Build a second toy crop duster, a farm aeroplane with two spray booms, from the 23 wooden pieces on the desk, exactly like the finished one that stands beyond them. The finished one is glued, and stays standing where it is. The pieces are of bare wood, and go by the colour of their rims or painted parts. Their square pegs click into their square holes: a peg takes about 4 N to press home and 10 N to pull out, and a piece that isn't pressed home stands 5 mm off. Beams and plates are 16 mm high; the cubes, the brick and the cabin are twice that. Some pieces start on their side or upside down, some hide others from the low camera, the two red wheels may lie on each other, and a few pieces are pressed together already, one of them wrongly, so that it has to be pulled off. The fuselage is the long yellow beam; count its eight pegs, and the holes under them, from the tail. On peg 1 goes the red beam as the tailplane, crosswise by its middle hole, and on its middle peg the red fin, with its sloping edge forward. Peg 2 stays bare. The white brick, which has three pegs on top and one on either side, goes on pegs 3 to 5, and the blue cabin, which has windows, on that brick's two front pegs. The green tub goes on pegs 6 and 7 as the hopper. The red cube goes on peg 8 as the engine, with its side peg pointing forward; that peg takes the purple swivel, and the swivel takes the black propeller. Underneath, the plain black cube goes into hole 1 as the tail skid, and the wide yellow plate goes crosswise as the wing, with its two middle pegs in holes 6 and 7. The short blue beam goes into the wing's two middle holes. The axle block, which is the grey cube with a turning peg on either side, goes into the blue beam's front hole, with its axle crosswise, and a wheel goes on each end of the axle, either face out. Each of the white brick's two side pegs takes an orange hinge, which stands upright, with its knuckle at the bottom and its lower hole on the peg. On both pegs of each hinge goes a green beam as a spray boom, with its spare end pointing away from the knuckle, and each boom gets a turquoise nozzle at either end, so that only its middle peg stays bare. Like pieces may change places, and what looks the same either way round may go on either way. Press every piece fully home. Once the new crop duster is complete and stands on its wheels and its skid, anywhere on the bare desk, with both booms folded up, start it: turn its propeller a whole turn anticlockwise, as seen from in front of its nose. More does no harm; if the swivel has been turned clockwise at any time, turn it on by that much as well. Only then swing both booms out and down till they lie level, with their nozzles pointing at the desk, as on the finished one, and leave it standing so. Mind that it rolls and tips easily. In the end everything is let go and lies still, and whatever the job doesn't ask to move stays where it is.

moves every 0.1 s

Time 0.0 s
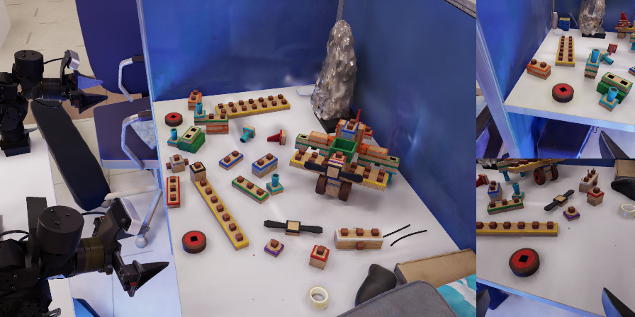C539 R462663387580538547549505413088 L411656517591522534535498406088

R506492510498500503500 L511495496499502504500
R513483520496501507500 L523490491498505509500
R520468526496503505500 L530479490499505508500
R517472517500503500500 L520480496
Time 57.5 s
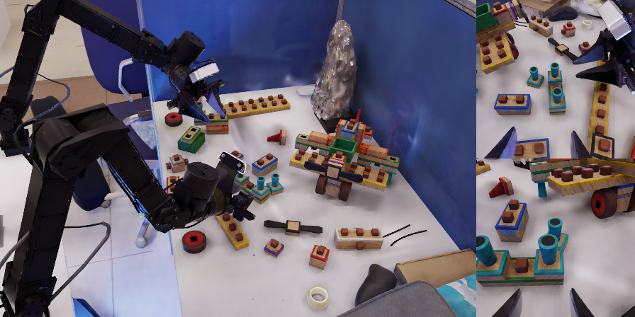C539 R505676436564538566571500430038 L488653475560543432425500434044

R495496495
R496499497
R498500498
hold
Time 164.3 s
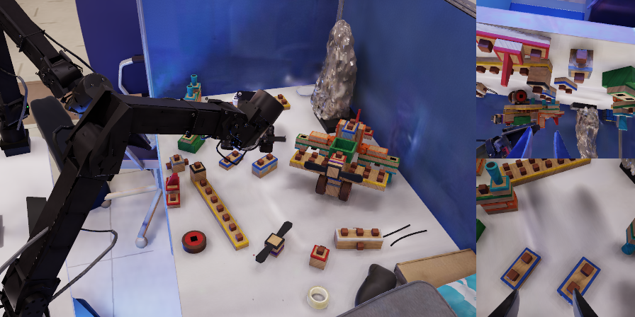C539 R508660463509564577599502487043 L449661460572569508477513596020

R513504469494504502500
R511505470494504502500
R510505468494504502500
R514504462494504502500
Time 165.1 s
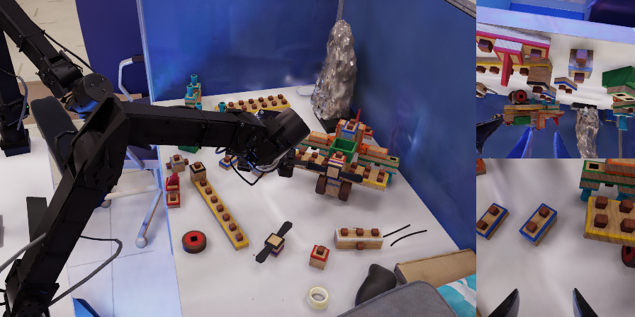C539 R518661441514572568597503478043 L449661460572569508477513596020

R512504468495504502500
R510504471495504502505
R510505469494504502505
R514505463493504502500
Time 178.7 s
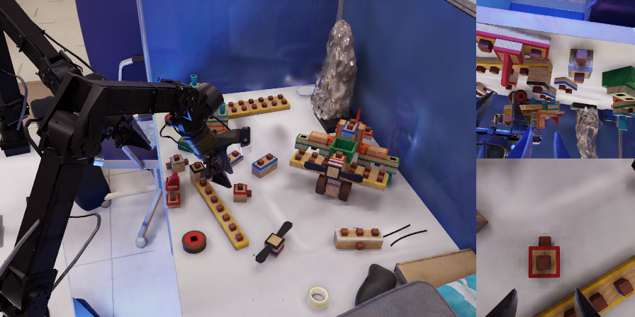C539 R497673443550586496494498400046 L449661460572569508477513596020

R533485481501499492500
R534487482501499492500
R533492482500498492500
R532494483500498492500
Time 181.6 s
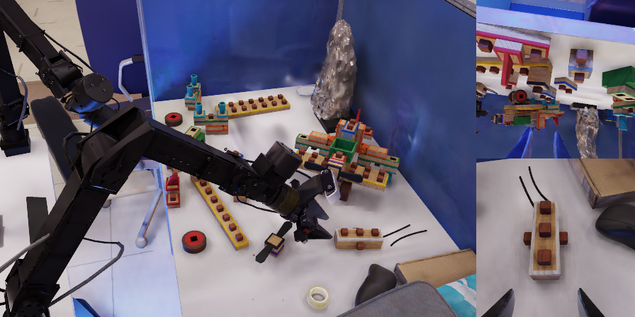C539 R546676408579561497497499400050 L449661460572569508477513596020

R502500504
R502500504
R501500503
R501500502
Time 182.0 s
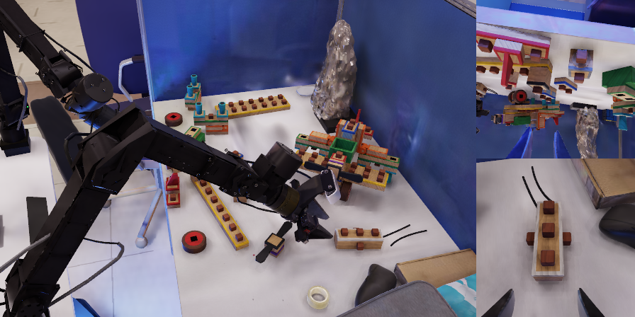C539 R547676409579561498498499400050 L449661460572569508477513596020

hold
hold
hold
R508507500
R515513500
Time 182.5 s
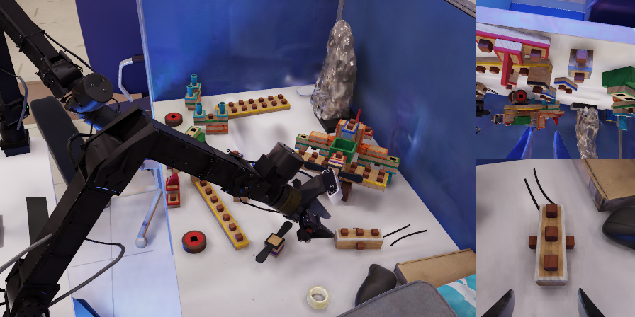C539 R549678409579561498498500400050 L449661460572569508477513596020

R514515498
R512512498
R511508499
R509507500
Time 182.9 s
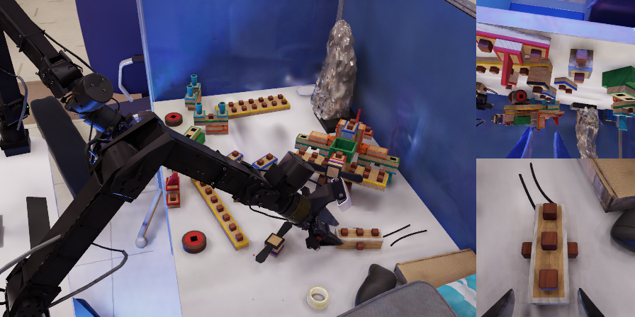C539 R553682409579561498498500400050 L449661460572569508477513596020

R507506499
R507505499
R506505499
R506505499
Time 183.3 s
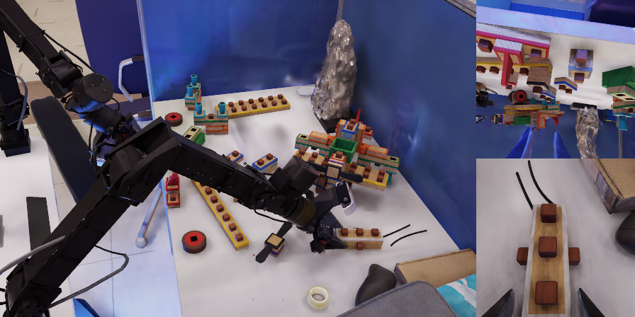C539 R556685409579561498498500400050 L449661460572569508477513596020

R506505499
R504503500
R502502499500500500496
hold
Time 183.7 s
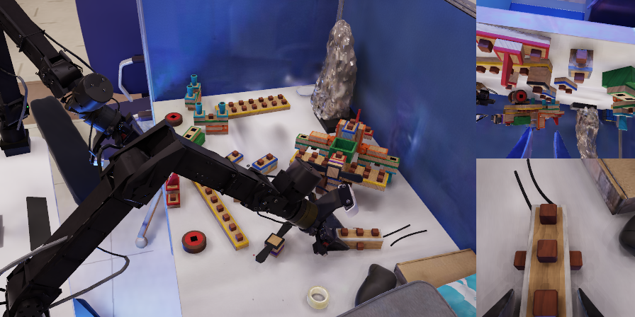C539 R557686409579561498498500400048 L449661460572569508477513596020

hold
hold
hold
hold
R500500500500500500460
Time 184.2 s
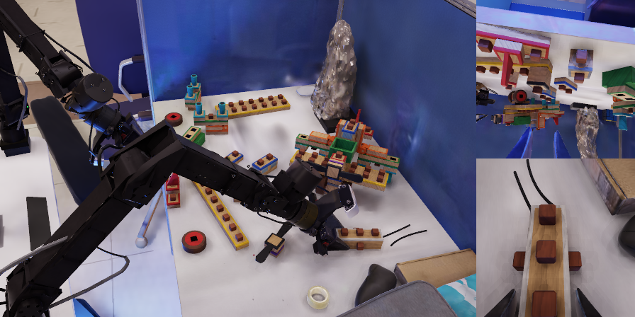C539 R557686409579561498498500400040 L449661460572569508477513596020

R500500500500500500460
R500500500500500500467
R500500500500500500470
R500500500500500500470
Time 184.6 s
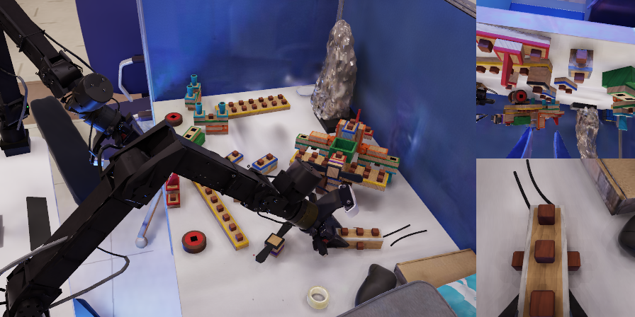C539 R557686409579561498498500400031 L449661460572569508477513596020

R500500500500500500470
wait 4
R490487500
R480475500
R471469499500498500490
R469469500501496499490
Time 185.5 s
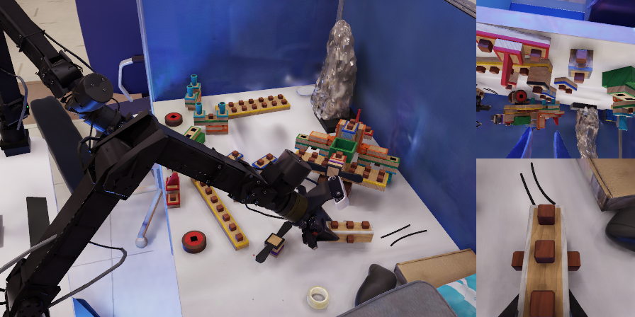C539 R549679408579562500500499400031 L449661460572569508477513596020

R470477499500496499490
R468482501500493499490
R465484503500490498490
R463484505501488498490
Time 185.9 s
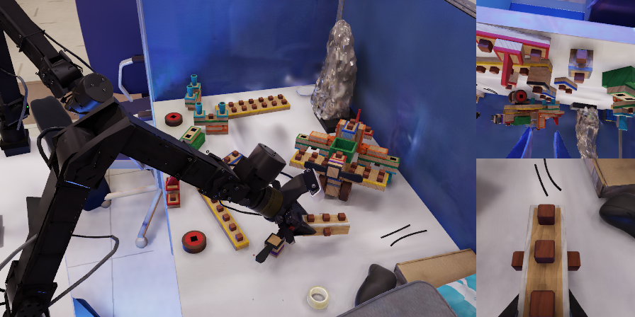C539 R538674408578563506508499400031 L449661460572569508477513596020

R476487504501492498490
R476489509501489498490
R470492512500485499490
R473493513500485499490
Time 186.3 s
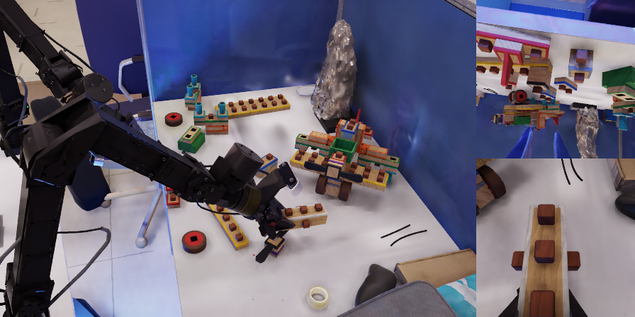C539 R525671411576562519525500403031 L449661460572569508477513596020

R474493517500483498490
R471496520500480498490
R471498527500477499490
R475499531501476498490
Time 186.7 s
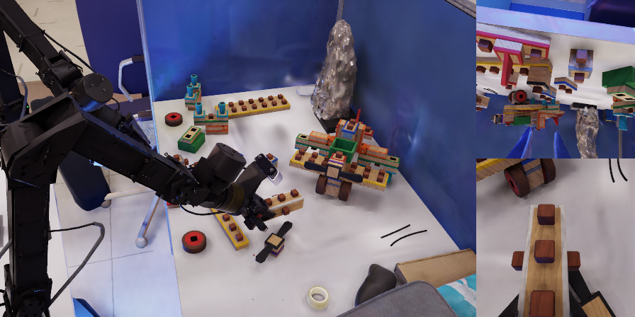C539 R516671418569562537548500412031 L449661460572569508477513596020

R489505533501479498490
R500509534501483499490
R506510532500487499490
R503506522500491499490
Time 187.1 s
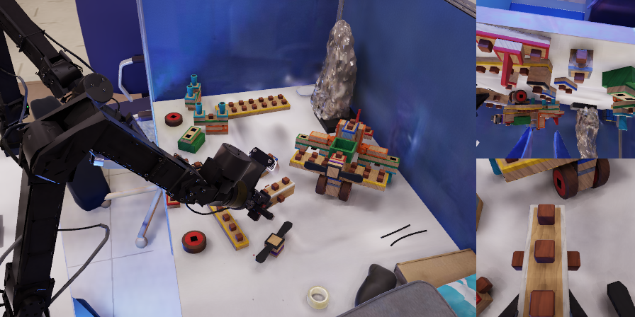C539 R515675429560562550564500423031 L449661460572569508477513596020

R502508512501495499490
R502512506
R501514504
R500511504
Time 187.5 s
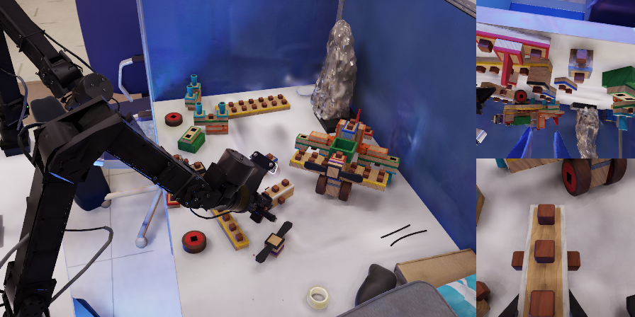C539 R516679431559562552566500425031 L449661460572569508477513596020

R500509503
R500507503500498499490
R499506502
R499507502
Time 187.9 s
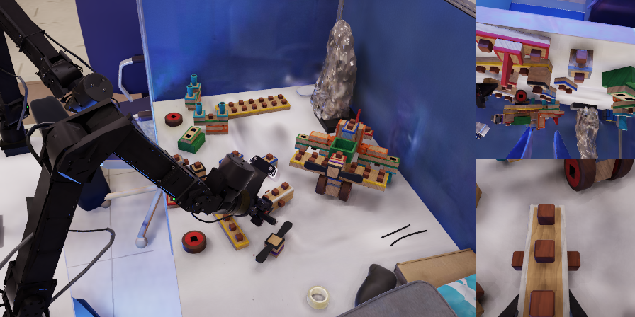C539 R516682432559561552567499425031 L449661460572569508477513596020

R499507501
R498507501
R498503501
hold
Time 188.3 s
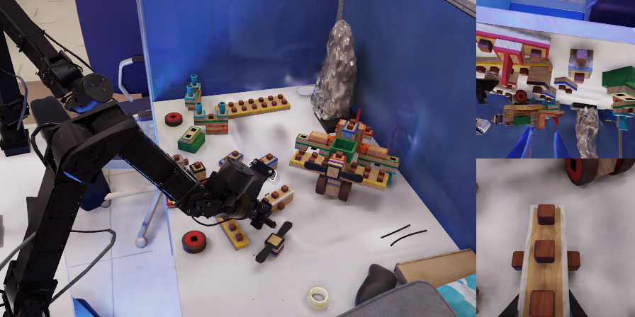C539 R516685432559561552567499426031 L449661460572569508477513596020

hold
hold
hold
hold
hold
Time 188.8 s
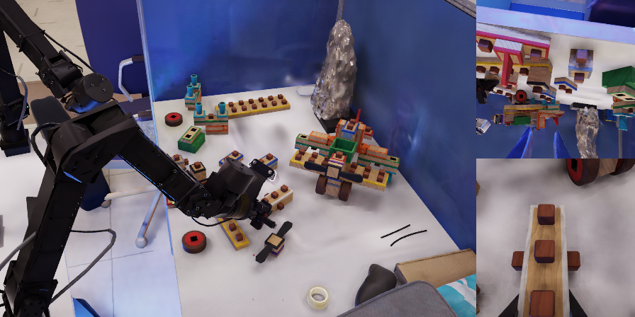C539 R516685432559561553567500426031 L449661460572569508477513596020

hold
R500501501
hold
R500502501
R500503501
R500503501501500501515
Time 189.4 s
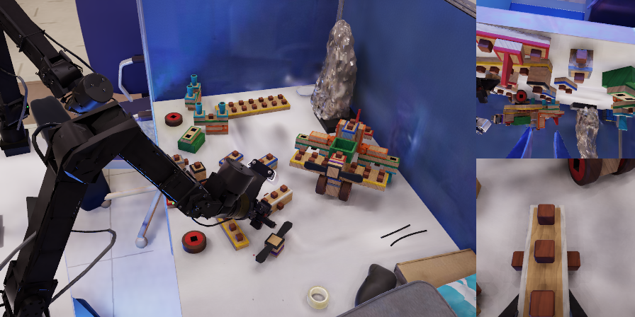C539 R516685433559561553567500426031 L449661460572569508477513596020

R501501500501501500515
R501500500500501500514
R500502499
R500503498
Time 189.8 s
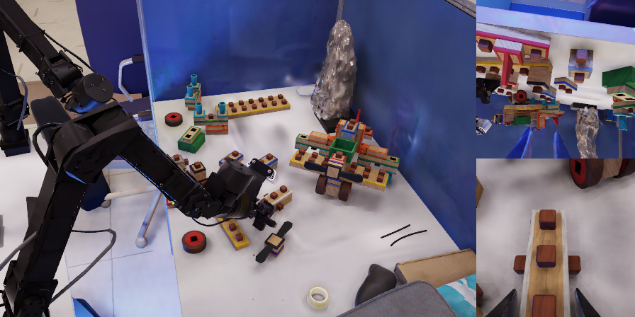C539 R516685433559560554568500426045 L449661460572569508477513596020

R500503498
R500502498
R495495495
R491489491
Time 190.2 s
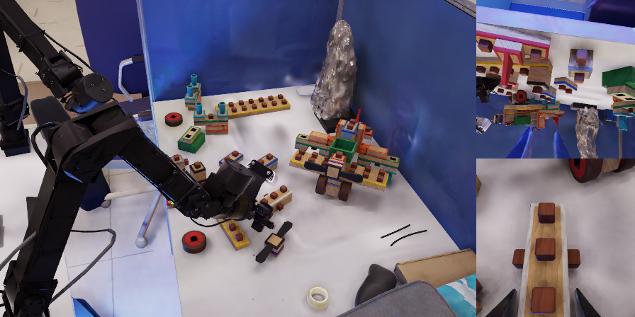C539 R515686432559561553567500426045 L449661460572569508477513596020

R483476483
R477468478
R485477485
R493491496
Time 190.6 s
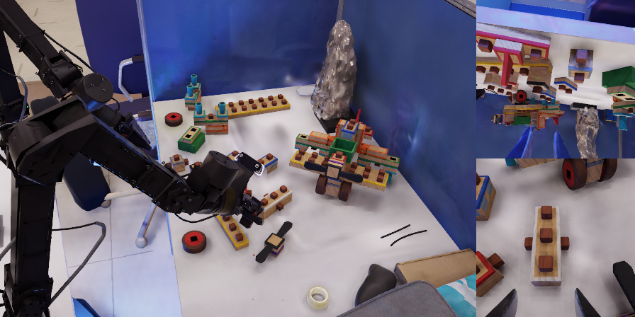C539 R509676426560560553566500425045 L449661460572569508477513596020

R497502499
R498501500
hold
hold
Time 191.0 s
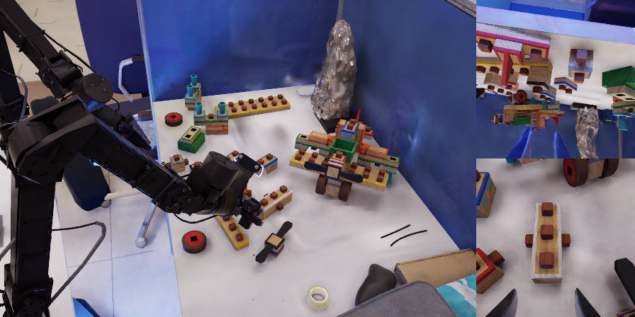C539 R509676426559561553566500425045 L449661460572569508477513596020

R501489518498499503500
R503477535496500505500
R504480543495500506500
R501495537494501507500
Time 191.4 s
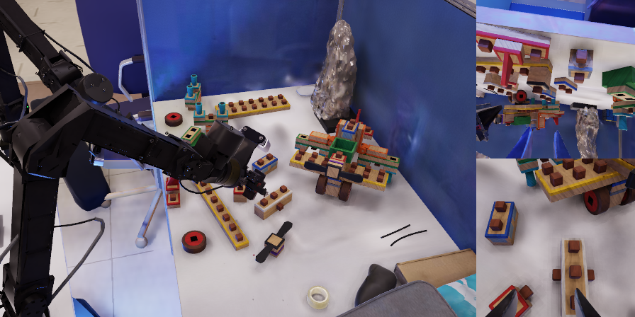C539 R510668440556565552568500427045 L449661460572569508477513596020

R501505531493502508500
R503504532493502507506
R503503534494501506506
R501505530495501506500
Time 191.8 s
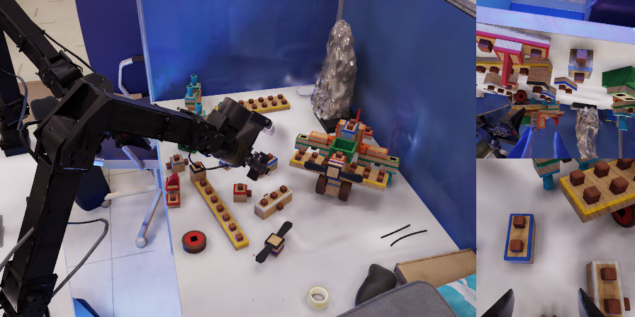C539 R512669453550573547569500427051 L449661460572569508477513596020

R500505518496502504500
R501506514497502503500
R503506514497501503500
R502507515497501503500
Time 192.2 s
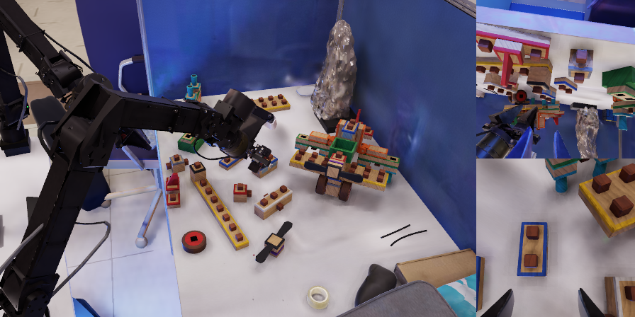C539 R512671459547576545568500427051 L449661460572569508477513596020

R501506512498501502500
R501505509498501501500
R502504507
R502503507498501501500
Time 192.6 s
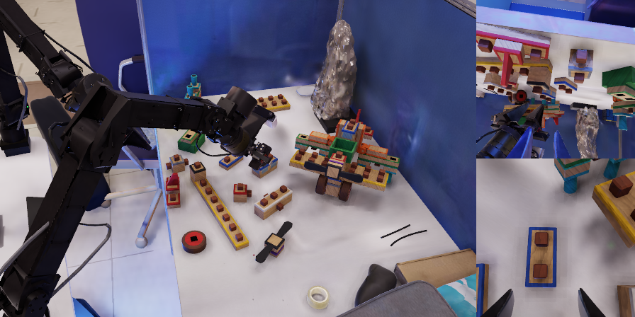C539 R512673463546578543569500427051 L449661460572569508477513596020

R501503507
R501503506
R501503505499501501500
R501501503
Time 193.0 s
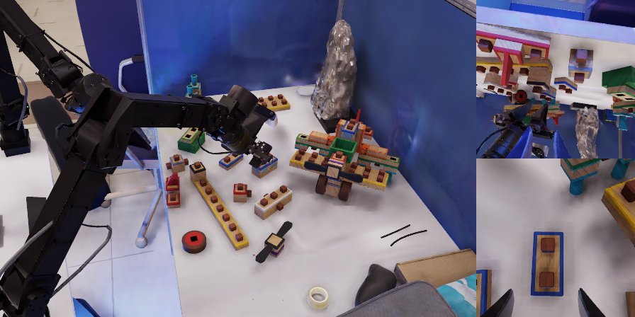C539 R513675465544579542569500427051 L449661460572569508477513596020

hold
hold
hold
hold
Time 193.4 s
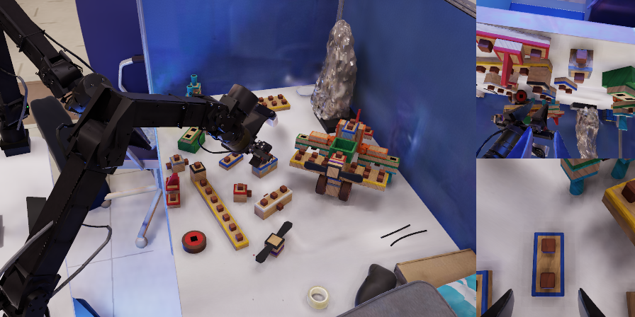C539 R513674466544579542568500427051 L449661460572569508477513596020

hold
hold
R505509505
R508516508
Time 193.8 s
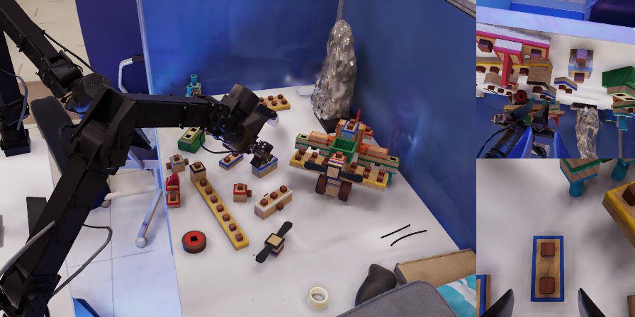C539 R514676467545579541568500427051 L449661460572569508477513596020

R508518507
R507513507
R508507507
R508506506
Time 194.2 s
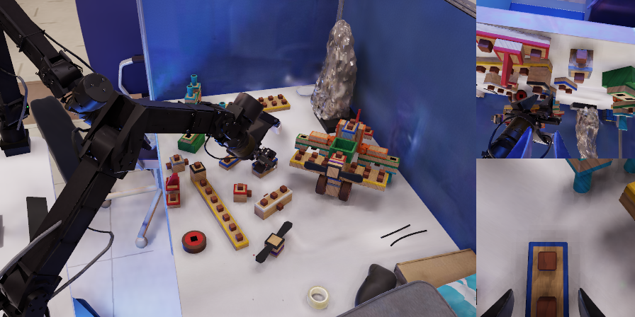C539 R516682469544580541568500427051 L449661460572569508477513596020

R506506505
R505505504
R505504504
R506505504
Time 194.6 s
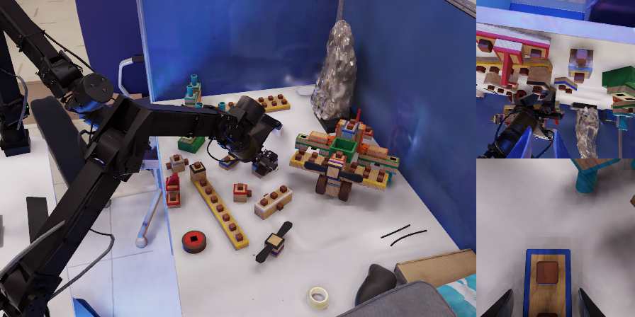C539 R517685470544580541568500427051 L449661460572569508477513596020

R506505504
R504503503
R502500502501500499495
R502498501501500499495
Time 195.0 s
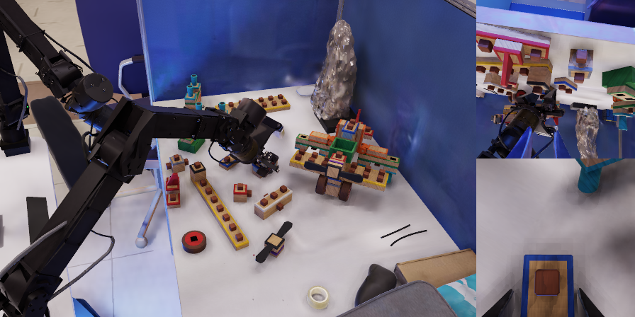C539 R518687471544580541568500427048 L449661460572569508477513596020

R503498500
R503498500
R502498500
R501498500
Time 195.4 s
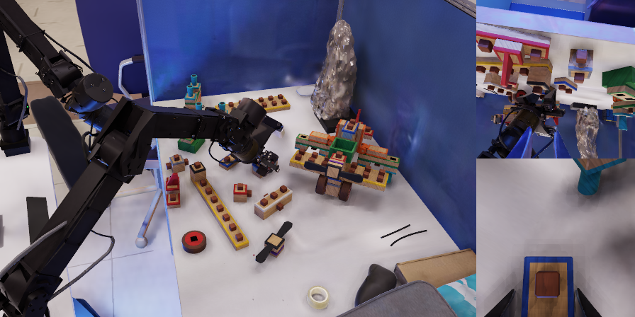C539 R518686471544580541568500427047 L449661460572569508477513596020

R501499500500500500460
R501500500500500500460
R500500500500500500467
R499500500500500500470
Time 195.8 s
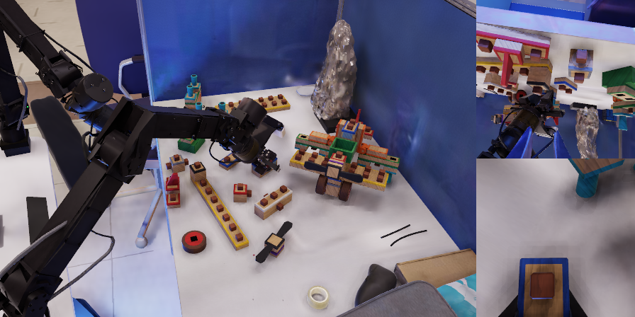C539 R518686471545579541568500426031 L449661460572569508477513596020

R500500500500500500470
R500500500500500500470
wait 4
R500486500
R500472500
R499459497
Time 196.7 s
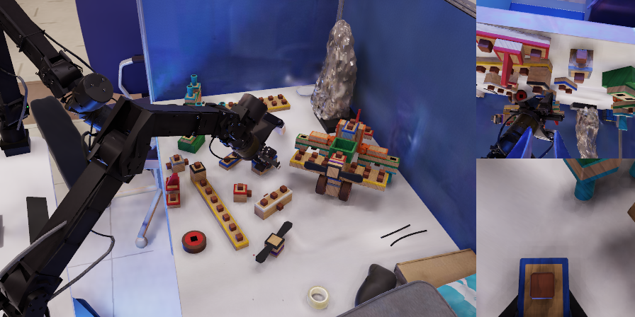C539 R518682471544580540568500426031 L449661460572569508477513596020

R499451493
R499450482
R498452472
R498466464
